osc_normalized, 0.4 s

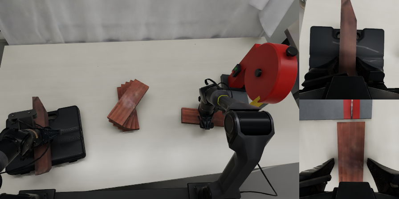R 327 -356 20, -2 -24 -97, -99 10 -1, 96. L 227 297 91, 34 9 -94, 21 -98 -2, 50. Camera -9 -7 869, 44 -11 -89, -5 -99 10

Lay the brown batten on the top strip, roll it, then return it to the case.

[0.005, 0.000, 0.035, 0.000, -0.014, 0.000, -0.99, 0.000, 0.000, 0.000, 0.000, -0.002, 0.002, 0.60]
